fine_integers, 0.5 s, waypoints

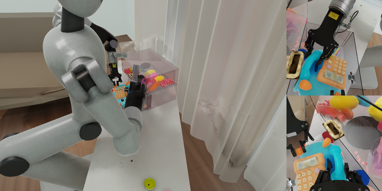R 317 230 106, 23 76 -60, 90 -40 -16, 32. L 245 320 118, -14 -65 -75, -95 -13 29, 17. Camera -72 -763 902, 34 71 -62, 91 -42 1
31692,23008,10612,-20444,-12097,-8720,3247,24475,32015,11755,19293,-15168,4060,1703

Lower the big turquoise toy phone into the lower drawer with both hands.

32124,22828,9993,-20700,-11718,-8742,0,25209,32225,11279,19062,-15390,3789,0
